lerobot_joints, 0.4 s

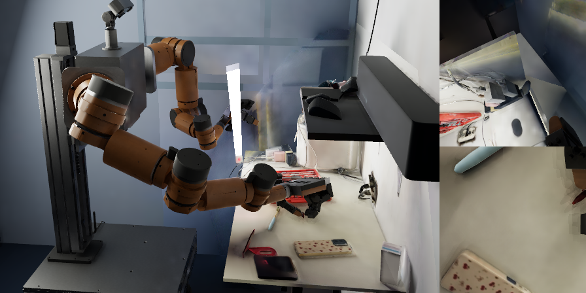R joints 156 -59 -152 -49 6 -7 46, 651 -196 11, 9 0 -100, -98 -15 -9, 12, tips -95 -82 140, -87 -100 140, -55 -105 134, -38 -91 41, -19 -109 34. L joints -92 -92 -63 93 102 -126 46, 427 506 133, 93 -2 -36, -10 95 -30, 151, tips -94 46 167, -183 207 116, -159 231 111, -37 91 43, -19 109 34. Camera 519 -1836 857, -10 93 -34, 99 11 0
{"right_j1.pos": 155.7, "right_j2.pos": -59.2, "right_j3.pos": -151.8, "right_j4.pos": -49.3, "right_j5.pos": 5.6, "right_j6.pos": -6.5, "right_j7.pos": 46.2, "right_grip.pos": 8, "right_thumb_x.pos": -95.3, "right_thumb_y.pos": -82.0, "right_thumb_z.pos": 140.3, "right_index_x.pos": -86.9, "right_index_y.pos": -100.2, "right_index_z.pos": 139.8, "right_middle_x.pos": -55.4, "right_middle_y.pos": -105.2, "right_middle_z.pos": 133.9, "right_ring_x.pos": -38.0, "right_ring_y.pos": -90.7, "right_ring_z.pos": 41.2, "right_little_x.pos": -19.1, "right_little_y.pos": -109.0, "right_little_z.pos": 34.1, "left_j1.pos": -91.8, "left_j2.pos": -92.0, "left_j3.pos": -63.3, "left_j4.pos": 92.8, "left_j5.pos": 101.7, "left_j6.pos": -125.8, "left_j7.pos": 46.0, "left_grip.pos": 100, "left_thumb_x.pos": -94.1, "left_thumb_y.pos": 46.0, "left_thumb_z.pos": 167.0, "left_index_x.pos": -182.8, "left_index_y.pos": 207.4, "left_index_z.pos": 115.5, "left_middle_x.pos": -159.2, "left_middle_y.pos": 231.3, "left_middle_z.pos": 111.3, "left_ring_x.pos": -36.9, "left_ring_y.pos": 90.6, "left_ring_z.pos": 42.6, "left_little_x.pos": -18.7, "left_little_y.pos": 109.3, "left_little_z.pos": 34.3}

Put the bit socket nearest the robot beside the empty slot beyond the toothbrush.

{"right_j1.pos": 155.2, "right_j2.pos": -59.8, "right_j3.pos": -151.1, "right_j4.pos": -48.0, "right_j5.pos": 5.2, "right_j6.pos": -7.4, "right_j7.pos": 45.7, "right_grip.pos": 7, "right_thumb_x.pos": -94.9, "right_thumb_y.pos": -81.5, "right_thumb_z.pos": 140.9, "right_index_x.pos": -86.5, "right_index_y.pos": -99.8, "right_index_z.pos": 140.3, "right_middle_x.pos": -55.4, "right_middle_y.pos": -105.3, "right_middle_z.pos": 133.9, "right_ring_x.pos": -38.0, "right_ring_y.pos": -90.7, "right_ring_z.pos": 41.3, "right_little_x.pos": -19.1, "right_little_y.pos": -109.0, "right_little_z.pos": 34.3, "left_j1.pos": -91.8, "left_j2.pos": -92.0, "left_j3.pos": -63.3, "left_j4.pos": 92.8, "left_j5.pos": 101.7, "left_j6.pos": -125.8, "left_j7.pos": 46.0, "left_grip.pos": 100, "left_thumb_x.pos": -94.1, "left_thumb_y.pos": 46.2, "left_thumb_z.pos": 166.9, "left_index_x.pos": -182.9, "left_index_y.pos": 207.4, "left_index_z.pos": 115.5, "left_middle_x.pos": -159.2, "left_middle_y.pos": 231.4, "left_middle_z.pos": 111.3, "left_ring_x.pos": -37.4, "left_ring_y.pos": 90.9, "left_ring_z.pos": 41.8, "left_little_x.pos": -18.8, "left_little_y.pos": 109.4, "left_little_z.pos": 34.2}
